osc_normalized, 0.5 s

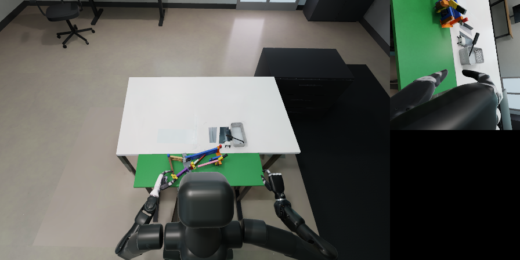R 314 -377 172, 76 39 -52, 61 -14 78, 23, tips 2 91 166, 2 134 185, -10 96 122, -27 101 119, -48 106 117. L 358 147 74, 34 -94 -3, 94 34 2, 50, tips -5 92 166, -4 159 173, 7 110 114, 24 113 115, 42 111 114. Camera -88 40 1249, 56 -3 -83, -4 -100 1

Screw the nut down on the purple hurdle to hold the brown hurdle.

[0.000, 0.000, 0.000, 0.000, 0.000, 0.000, 0.45, 0.000, 0.000, 0.000, 0.000, 0.000, 0.000, 0.000, 0.000, 0.000, 0.000, 0.000, 0.000, 0.000, 0.000, 0.000, 0.000, 0.002, 0.000, 0.009, -0.007, 0.706, -0.19, 0.000, 0.000, 0.000, 0.000, 0.000, 0.000, 0.000, 0.000, 0.000, 0.000, 0.000, 0.000, 0.000, 0.000, 0.000]
